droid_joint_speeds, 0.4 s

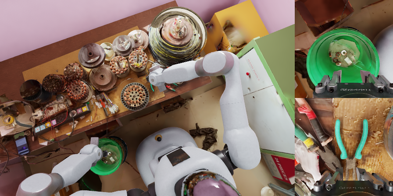R joints 27 74 -109 84 -23 6 -37, 540 -118 435, 29 0 -96, 0 100 0, 27. L joints -48 -35 150 -115 -110 23 -16, 227 379 417, -7 5 -100, -45 -89 -1, 40. Camera 231 59 1735, 14 -7 -99, -44 -90 0

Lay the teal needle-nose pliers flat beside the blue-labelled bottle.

[-0.07, -0.04, 0.08, -0.02, -0.07, 0.01, -0.05, 0.73, 0.00, 0.00, 0.00, 0.00, 0.00, 0.00, 0.00, 0.60]
